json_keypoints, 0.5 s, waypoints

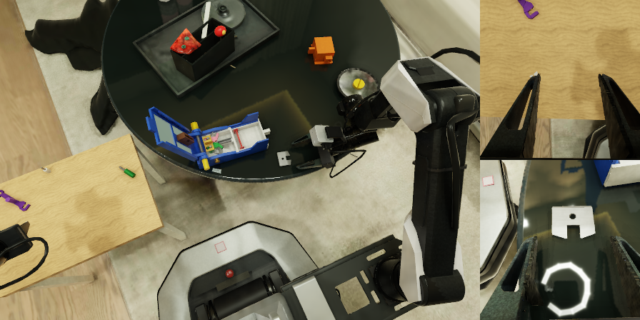R 349 -284 20, 21 84 -50, 97 -25 0, 57. L 389 355 153, 58 3 -81, 5 -100 1, 48. Camera 157 -33 742, 31 -13 -94, -39 -92 0
{"right": {"points": [323.7, -384.9, 81.0, 311.7, -275.0, 20.6, 386.4, -294.0, 20.4]}, "left": {"points": [318.9, 352.3, 251.0, 390.4, 321.1, 153.5, 386.7, 389.5, 153.0]}}

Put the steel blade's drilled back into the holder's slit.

{"right": {"points": [328.6, -371.6, 75.7, 315.5, -262.2, 14.1, 391.3, -281.0, 14.1]}, "left": {"points": [319.0, 352.3, 251.0, 390.5, 320.6, 153.6, 386.8, 389.8, 153.1]}}
